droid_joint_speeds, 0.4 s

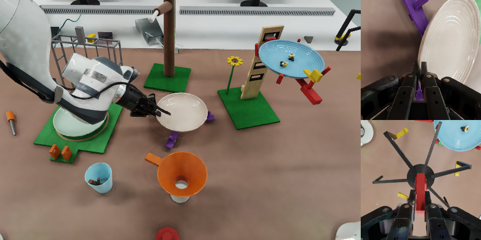R joints -7 -22 1 -94 1 72 -114, 397 -559 582, 0 0 -100, 94 34 0, 11. L joints -29 27 -16 -120 -96 161 45, 454 59 72, 11 -67 -73, 5 -73 68, 3. Camera -134 6 728, 65 -4 -76, -2 -100 3

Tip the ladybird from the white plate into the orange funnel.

[0.00, 0.00, 0.00, 0.00, 0.00, 0.00, 0.00, 1.00, 0.01, 0.07, 0.00, 0.04, -0.07, 0.00, 0.10, 1.00]
